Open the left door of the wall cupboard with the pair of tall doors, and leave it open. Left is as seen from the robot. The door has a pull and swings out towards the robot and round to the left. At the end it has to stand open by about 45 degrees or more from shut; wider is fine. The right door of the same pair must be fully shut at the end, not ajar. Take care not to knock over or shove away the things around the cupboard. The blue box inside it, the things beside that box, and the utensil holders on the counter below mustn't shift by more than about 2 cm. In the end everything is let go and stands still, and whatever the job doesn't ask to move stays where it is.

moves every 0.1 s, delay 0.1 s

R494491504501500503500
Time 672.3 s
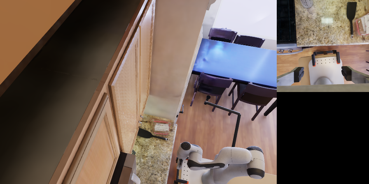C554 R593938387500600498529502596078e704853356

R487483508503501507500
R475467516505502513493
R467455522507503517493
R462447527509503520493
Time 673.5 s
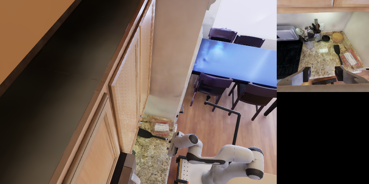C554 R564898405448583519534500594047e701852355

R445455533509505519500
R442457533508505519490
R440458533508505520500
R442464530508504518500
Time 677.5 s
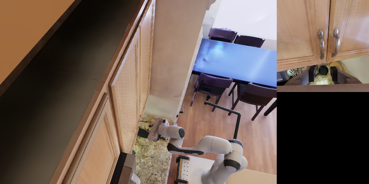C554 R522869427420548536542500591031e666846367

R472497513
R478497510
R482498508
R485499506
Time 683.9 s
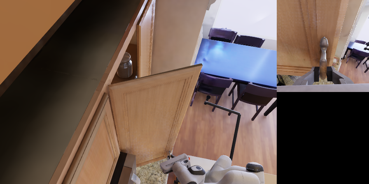C554 R562868371469551580592497538014e697858329

R499499496501501504490
R499499496501501504490
R499499496501501504490
R499499497501500503490
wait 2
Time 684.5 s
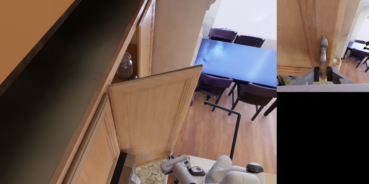C554 R562868370469550580593498537014e697859328

R498499501
R498499501
R498499501
R498499501
R498499501
R498499501
R498499501
R498499501500500502521
R498499501500500502521
R498499501500499501519
R501501503
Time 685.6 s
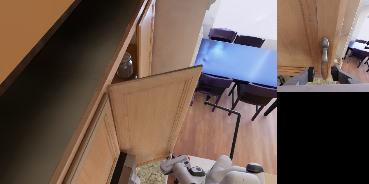C554 R561867369467550580593501538035e697859328

R502502504
R502502505
R502502505
R502502505
R505495499
R507487493
R511474483500501499540
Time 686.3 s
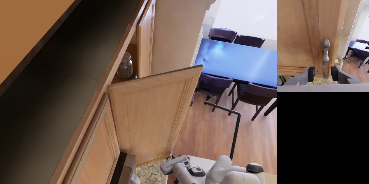C554 R561866368466550580592501538033e697859328

R516465474500501498540
R520462470500501497531
R521463470500501495510
R518472478500501495500
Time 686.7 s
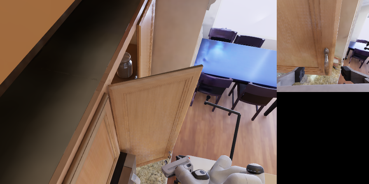C554 R563856361465548580592504538076e697859327

R515480485500501495500
R511491493499501494500
R509497499499501494500
R507501502499501494500
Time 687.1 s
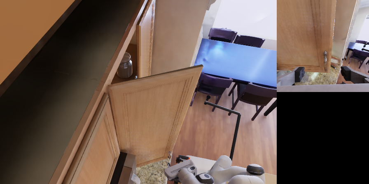C554 R565849355464548580592504538076e698860326

R507502503499501494500
R506503503499501495500
R506502503499501495500
R506502503499501495500
R506502503499501495500
R506502503499501495500
R506502503499501495500
R505502502499501495500
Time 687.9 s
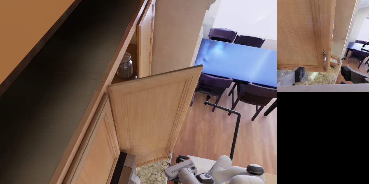C554 R566849355466548580593503538076e698860326

R503501502499500497500
hold
hold
hold
